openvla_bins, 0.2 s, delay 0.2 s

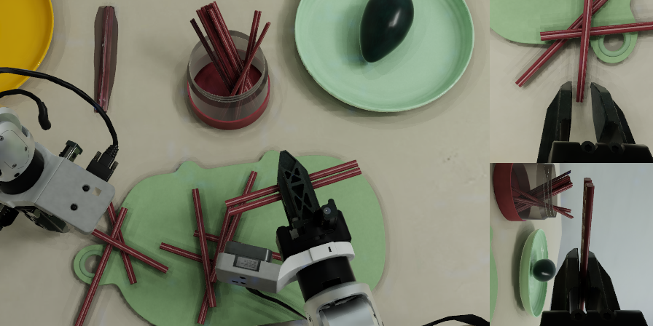R 39 0 779, -29 -89 36, -2 -36 -93, 2. L -180 55 848, 25 46 85, -47 83 -31, 18. Camera 833, -2 -36 -93

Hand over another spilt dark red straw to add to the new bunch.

128 128 128 128 128 128 0 128 128 128 127 128 128 0
